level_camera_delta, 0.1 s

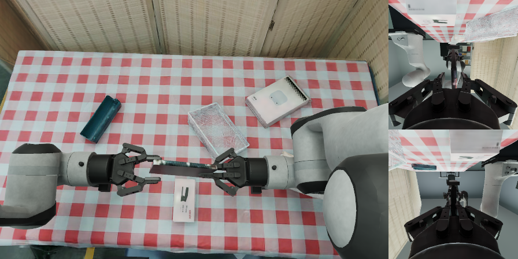R 24 690 166, -100 0 2, -2 0 -100, 7. L -108 660 164, 100 0 -1, 1 1 100, 43. Camera 869, -1 92 38, 100 1 0

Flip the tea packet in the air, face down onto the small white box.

R498502497500499500493 L500500500500500500501
